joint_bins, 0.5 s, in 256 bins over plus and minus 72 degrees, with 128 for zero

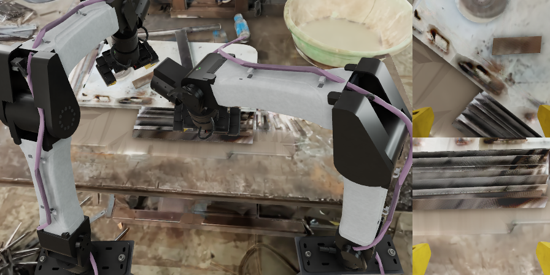R joints 55 108 89 -59 20 59, 275 5 127, 40 -3 -92, -10 -100 -1, 94. L joints -16 119 108 -66 -17 -47, 447 214 144, 29 22 -93, 56 -83 -2, 93. Camera -139 -13 687, 56 3 -83, -1 -100 -5

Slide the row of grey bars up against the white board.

128 129 129 128 128 128 255 128 128 128 128 128 128 255
